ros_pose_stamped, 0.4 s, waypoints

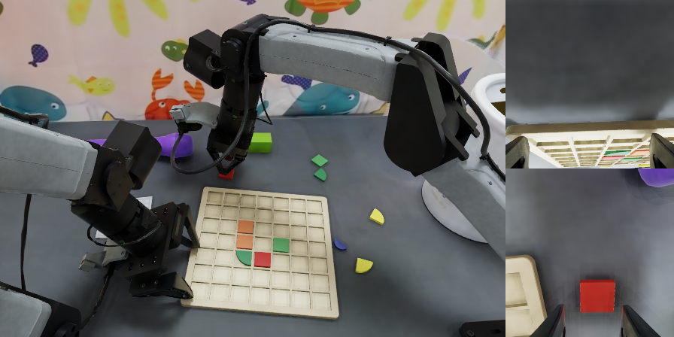R 349 94 39, 4 14 -99, 96 -27 0, 35. L 145 159 21, -3 -53 -85, 99 -12 4, 79. Camera -151 123 521, 70 -11 -70, -9 -99 6
right_pose: {position: {x: 0.3488, y: 0.0944, z: 0.0387}, orientation: {x: -0.795, y: -0.603, z: -0.060, w: 0.045}}
right_gripper: {position: 0.0350}
left_pose: {position: {x: 0.1447, y: 0.1593, z: 0.0209}, orientation: {x: 0.722, y: 0.635, z: -0.194, w: 0.195}}
left_gripper: {position: 0.0795}

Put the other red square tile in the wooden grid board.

right_pose: {position: {x: 0.3459, y: 0.0870, z: 0.0262}, orientation: {x: -0.793, y: -0.606, z: -0.045, w: 0.041}}
right_gripper: {position: 0.0344}
left_pose: {position: {x: 0.1317, y: 0.1777, z: 0.0014}, orientation: {x: 0.736, y: 0.638, z: -0.167, w: 0.152}}
left_gripper: {position: 0.0804}
